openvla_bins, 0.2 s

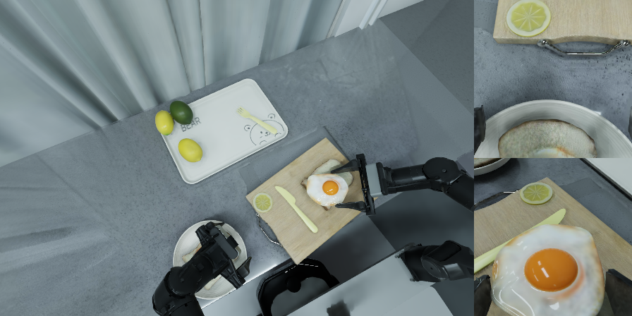R 269 81 683, -82 21 53, -2 -94 35, 85. L -8 213 642, 47 -10 88, 64 73 -25, 99. Camera 763, 0 -35 -94

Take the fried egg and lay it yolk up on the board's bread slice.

135 118 135 129 132 139 209 119 130 131 125 124 126 255
